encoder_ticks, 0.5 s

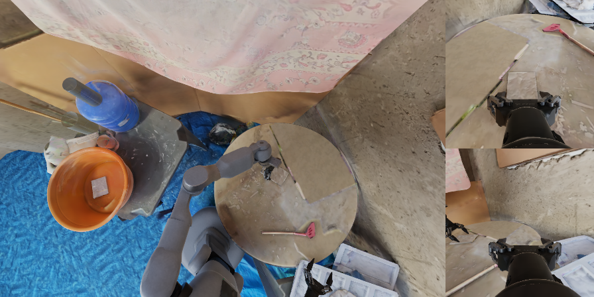R joints -118 68 57 128 33 -10 -9, 378 -370 216, 96 4 -27, 3 -100 -5, 102. L joints 1 -64 51 -48 -27 15 60, 620 47 67, 5 -56 -83, -100 -9 0, 101. Camera 385 260 1198, 13 11 -98, 63 -77 -1
708,2820,2696,3507,2427,1929,1940,102,2064,1323,2633,1504,1746,2222,2734,101

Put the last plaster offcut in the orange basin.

708,2820,2696,3507,2427,1929,1940,102,2076,1312,2635,1525,1748,2207,2726,102
